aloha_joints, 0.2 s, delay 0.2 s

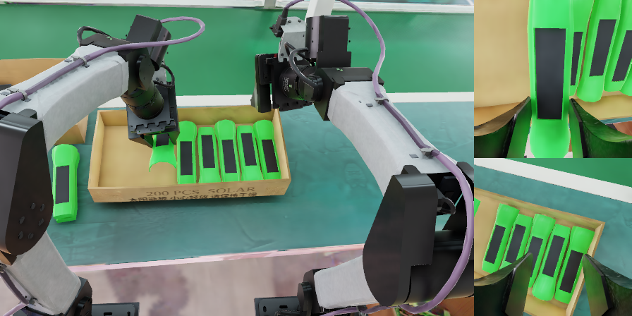R joints 3 80 62 -22 -17 -4, 381 -137 192, 71 34 -62, 33 -93 -13, 57. L joints -20 95 75 -48 2 -24, 324 72 127, 33 -16 -93, 5 -98 18, 40. Camera -124 3 718, 56 -11 -82, -6 -99 9
[-0.343, 1.655, 1.302, -0.845, 0.042, -0.426, 0.46, 0.059, 1.403, 1.084, -0.388, -0.297, -0.074, 0.66]

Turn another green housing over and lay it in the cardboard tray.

[-0.411, 1.524, 1.081, -0.594, -0.204, -0.403, 0.32, 0.030, 1.698, 1.557, -0.973, -0.001, 0.001, 0.67]
